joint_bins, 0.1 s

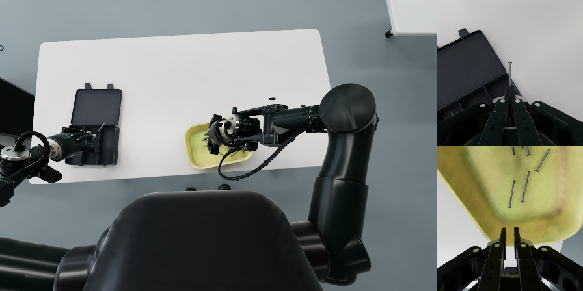R joints 89 -16 -22 97 87 -30 2, 302 -25 108, 10 36 -93, -98 18 -4, 12. L joints -75 71 28 -96 -84 11 12, 340 358 132, 44 -32 -84, -58 -82 1, 2. Camera 135 -49 935, 16 -1 -99, -8 -100 0

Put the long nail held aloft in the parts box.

126 128 127 130 133 125 135 36 133 128 128 136 118 125 129 0
